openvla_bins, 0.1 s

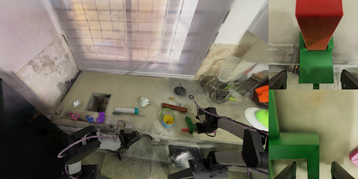R 479 300 860, 0 51 86, 100 0 0, 39. L -40 315 866, 8 -6 100, 99 10 -7, 58. Camera 875, 0 -64 -77

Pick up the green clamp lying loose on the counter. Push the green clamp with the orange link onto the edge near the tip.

128 128 128 128 128 128 107 128 128 128 128 128 128 164
